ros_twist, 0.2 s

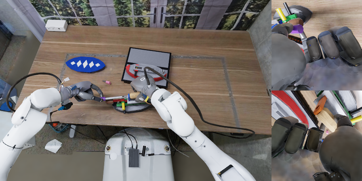R 428 -4 145, 0 0 -100, -99 -12 0, 25, tips -66 -147 226, -65 -183 227, -31 -144 132, -12 -150 119, 3 -158 114. L 412 166 143, -35 -65 -68, 77 21 -60, 16, tips -63 151 219, -63 177 220, -29 146 128, -12 151 120, 5 160 111. Camera 121 -9 855, 42 1 -91, 0 -100 -2

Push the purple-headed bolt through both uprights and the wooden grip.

right_twist: {linear: {x: 0.003, y: 0.000, z: -0.002}, angular: {x: 0.03, y: -0.01, z: -0.04}}
right_gripper: {position: 0.000}
right_thumb: {thumb_x: 0.000, thumb_y: 0.000, thumb_z: 0.000}
right_index: {index_x: 0.000, index_y: 0.000, index_z: 0.000}
right_middle: {middle_x: 0.000, middle_y: 0.000, middle_z: 0.000}
right_ring: {ring_x: 0.000, ring_y: 0.000, ring_z: 0.000}
right_little: {little_x: 0.000, little_y: 0.000, little_z: 0.000}
left_twist: {linear: {x: -0.002, y: -0.013, z: 0.000}, angular: {x: 0.00, y: 0.00, z: 0.00}}
left_gripper: {position: 0.000}
left_thumb: {thumb_x: 0.000, thumb_y: 0.000, thumb_z: 0.000}
left_index: {index_x: 0.000, index_y: 0.000, index_z: 0.000}
left_middle: {middle_x: 0.000, middle_y: 0.000, middle_z: 0.000}
left_ring: {ring_x: 0.000, ring_y: 0.000, ring_z: 0.000}
left_little: {little_x: 0.000, little_y: 0.000, little_z: 0.000}
